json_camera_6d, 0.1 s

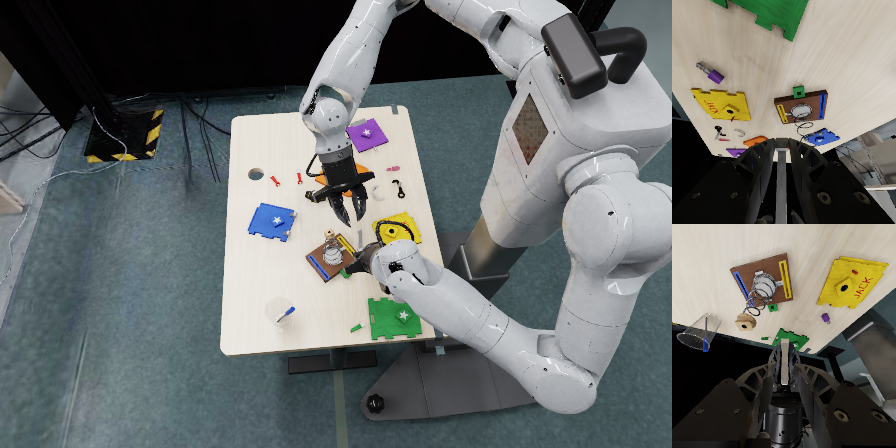R 43 -8 1004, 26 88 40, 91 -37 21, 25. L 65 68 1044, -25 -7 97, -91 37 -21, 14. Camera 1071, 0 -50 -86
{"right": {"position": [0.043, -0.008, 1.004], "rotation": [-0.333, -0.311, 0.890, 0.905, -0.370, 0.209], "gripper": 0.025}, "left": {"position": [0.065, 0.068, 1.044], "rotation": [0.338, 0.928, 0.157, -0.907, 0.366, -0.207], "gripper": 0.014}}

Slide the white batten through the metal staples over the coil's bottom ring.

{"right": {"position": [0.043, -0.008, 1.004], "rotation": [-0.333, -0.310, 0.891, 0.905, -0.370, 0.210], "gripper": 0.024}, "left": {"position": [0.065, 0.065, 1.043], "rotation": [0.338, 0.927, 0.163, -0.907, 0.368, -0.208], "gripper": 0.000}}
